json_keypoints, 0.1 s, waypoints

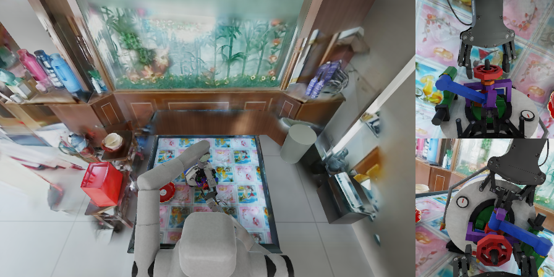R 446 19 110, 90 44 -1, 42 -85 32, 64. L 499 44 174, 0 -2 -100, -44 90 -1, 9. Camera -72 14 1237, 64 0 -77, 2 -100 1
{"right": {"points": [338.7, -33.7, 112.1, 428.5, 55.0, 96.9, 464.1, -16.5, 123.8]}, "left": {"points": [499.1, 46.2, 294.2, 492.2, 57.4, 174.1, 505.2, 31.0, 174.5]}}

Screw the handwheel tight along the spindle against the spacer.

{"right": {"points": [339.0, -34.9, 112.6, 438.9, 32.5, 71.6, 454.4, 3.5, 150.1]}, "left": {"points": [499.1, 46.3, 294.1, 494.2, 53.3, 174.0, 503.1, 35.3, 174.2]}}
